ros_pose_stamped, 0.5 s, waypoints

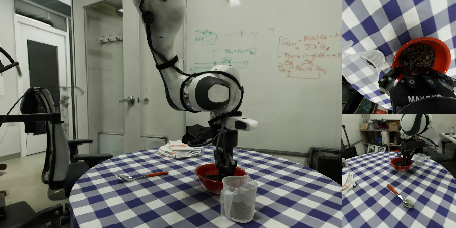R 600 -116 34, 0 0 -100, 67 74 0, 19. Camera 40 -391 294, 75 65 -8, 66 -76 0
pose: {position: {x: 0.5999, y: -0.1157, z: 0.0344}, orientation: {x: -0.359, y: -0.933, z: 0.002, w: 0.002}}
gripper: {position: 0.0187}

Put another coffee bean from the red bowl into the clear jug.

pose: {position: {x: 0.6021, y: -0.1170, z: 0.0306}, orientation: {x: -0.360, y: -0.933, z: 0.000, w: 0.000}}
gripper: {position: 0.0179}
